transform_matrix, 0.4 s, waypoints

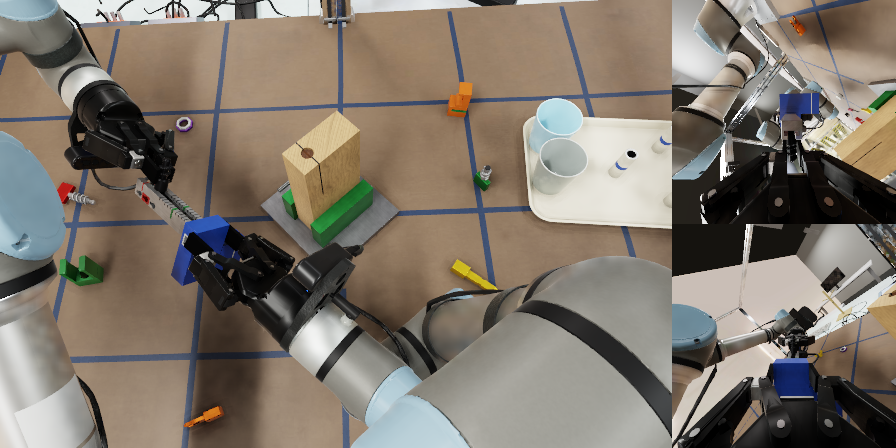R 420 157 238, 67 74 6, 55 -45 -71, 55. L 513 228 242, -76 -65 8, 44 -60 -67, 17. Camera 170 -22 809, 41 3 -91, -2 -100 -4
right matrix: 0.492 0.550 0.675 0.420 -0.511 -0.445 0.735 0.157 0.705 -0.707 0.062 0.238; gripper: 0.055
left matrix: -0.482 0.440 -0.758 0.513 0.468 -0.603 -0.647 0.228 -0.741 -0.666 0.085 0.242; gripper: 0.017

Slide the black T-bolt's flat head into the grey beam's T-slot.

right matrix: 0.492 0.550 0.675 0.420 -0.511 -0.446 0.735 0.157 0.705 -0.707 0.061 0.238; gripper: 0.013
left matrix: -0.483 0.440 -0.757 0.509 0.466 -0.603 -0.648 0.224 -0.741 -0.666 0.086 0.243; gripper: 0.000
